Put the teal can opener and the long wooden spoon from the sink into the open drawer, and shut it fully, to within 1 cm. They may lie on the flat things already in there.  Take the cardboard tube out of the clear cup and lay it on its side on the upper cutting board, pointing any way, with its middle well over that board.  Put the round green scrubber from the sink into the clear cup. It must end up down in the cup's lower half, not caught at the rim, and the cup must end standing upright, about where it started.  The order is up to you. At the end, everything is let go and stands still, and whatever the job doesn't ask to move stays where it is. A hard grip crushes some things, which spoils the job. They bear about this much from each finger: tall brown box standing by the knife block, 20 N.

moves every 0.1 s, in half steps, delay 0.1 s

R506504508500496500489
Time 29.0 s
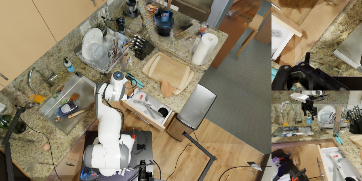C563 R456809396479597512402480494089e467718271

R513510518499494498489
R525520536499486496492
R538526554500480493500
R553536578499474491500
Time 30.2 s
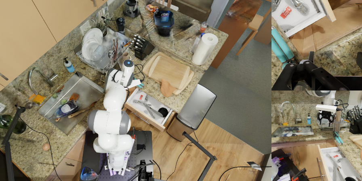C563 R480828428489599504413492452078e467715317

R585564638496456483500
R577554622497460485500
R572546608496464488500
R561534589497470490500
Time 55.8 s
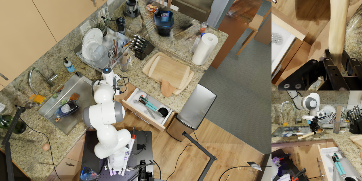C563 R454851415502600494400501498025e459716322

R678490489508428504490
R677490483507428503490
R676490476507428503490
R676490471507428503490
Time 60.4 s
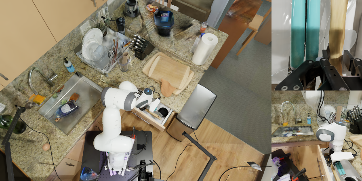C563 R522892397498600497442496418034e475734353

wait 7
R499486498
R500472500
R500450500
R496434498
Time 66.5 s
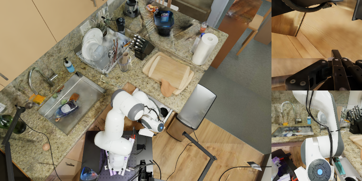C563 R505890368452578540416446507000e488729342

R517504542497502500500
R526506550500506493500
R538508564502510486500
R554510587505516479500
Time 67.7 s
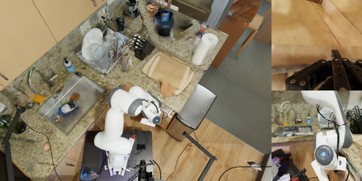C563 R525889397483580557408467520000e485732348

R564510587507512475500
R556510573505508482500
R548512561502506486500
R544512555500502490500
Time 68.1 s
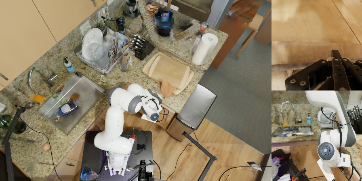C563 R532889408494578562407474524000e484736352

R541512552497502492500
R538512547495500493500
R534512542495502493500
R528512532495502496500
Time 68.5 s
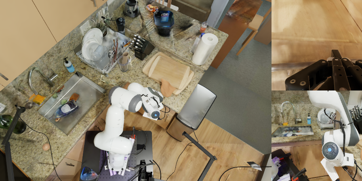C563 R536889413497578563406476524000e484738354

R521512522
R514512517
R511512512
R511510512
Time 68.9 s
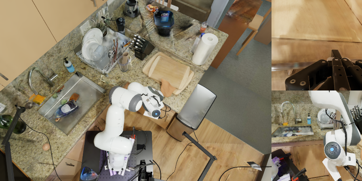C563 R537889415497578563406477525000e484739355

R511510512
R508508511
R505504511
R504500509
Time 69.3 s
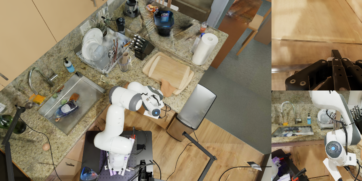C563 R538891416498579561406478526000e484740356

R502496506
R502494506
R501492504
R501492504
R501492504
R501492504
R501492504
R501492504
R501492504
R494486495
R487480485
R472464464
R456448441
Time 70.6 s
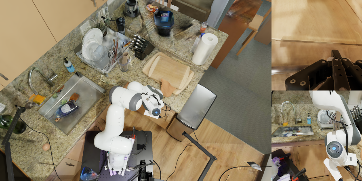C563 R538891416498580560406478526000e484740356

R444422434504498499540
R437402432506494498540
R436376445506490498540
R432366452504488499540
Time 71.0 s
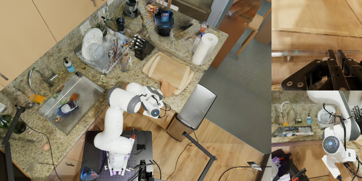C563 R536880414499577563406478525018e482733349

R430350464504486499540
R432334477507486500540
R431328482510484500540
R500500500500500500537
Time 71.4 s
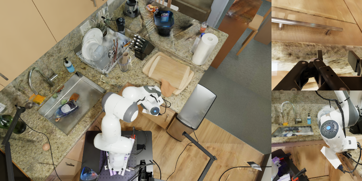C563 R534862416498574567404479520056e478723335

R500500500500500500528
R497526490497502500518
R492536481494500502509
R487542475494500502500
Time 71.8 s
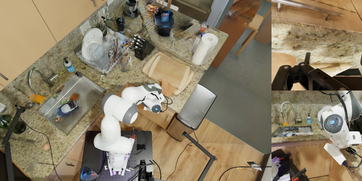C563 R536856420498572569404480519089e478721333

R485544472492500503500
R484544470492500503500
R484542470492500503500
R483536473495500503500
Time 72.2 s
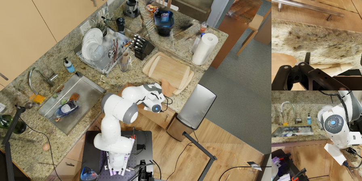C563 R536857420498573569404480519089e478722334

R485526479
R488512486
R491500494
R496492501
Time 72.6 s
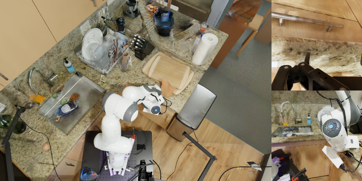C563 R535862417498575566404479520089e478723336

R497490502
R498490501
R498490501
R498492501
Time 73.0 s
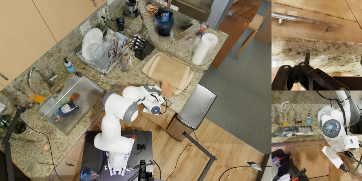C563 R534862417497574567404479519089e478723335

R497494500
R497496500
hold
hold
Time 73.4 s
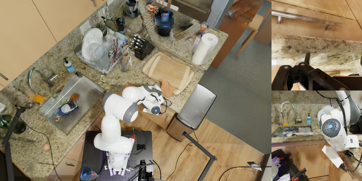C563 R534861417497574568404479519089e478722335

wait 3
R496490501
R491476501502498499500
R482450505503496498500
R473426507503492498500
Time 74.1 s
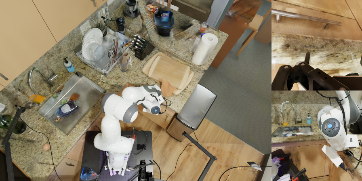C563 R533860418497573568404479518089e478722333

R462396505505490497500
R453374506506488498500
R445358505509488499500
R442350504509486499500
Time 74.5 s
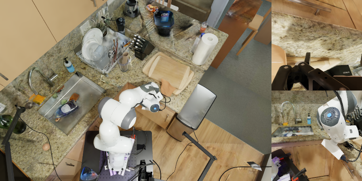C563 R528844421494570571403480511089e474717320

R437350505510486497500
R435352509510484497500
R429360521514482495500
R427368532514480495500
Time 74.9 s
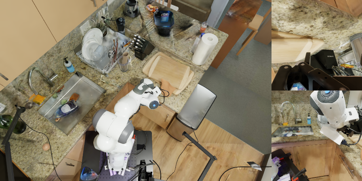C563 R520825423488565575402480502089e472713304

R421386551517476493500
R416402569520472493500
R407426597524464493500
R407444622527458490500
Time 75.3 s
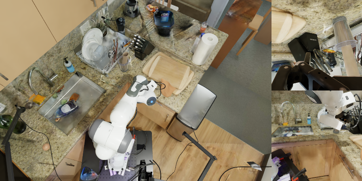C563 R507807430479557580402483487089e470713294

R418468637529460489500
R429494646528462488500
R446514639524466488500
R456526632519470489500
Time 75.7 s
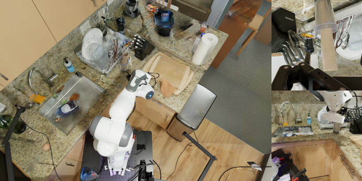C563 R492799445464544582407490465089e470713302

R469528615516476491500
R477524602514480492500
R486520581511486495500
R493516563508490494500
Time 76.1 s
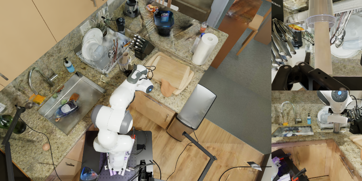C563 R485802458455538581412496452089e470715316

R500512544505494497500
R503510532
R503508525
R505508521
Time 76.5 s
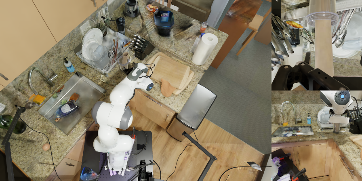C563 R484802463453536580414499449089e470716321

R505508521
R504510519
R504510519
R502510513
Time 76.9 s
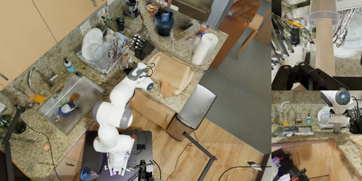C563 R484802464452536580414499449089e470716322

R503506508
hold
hold
R500496497
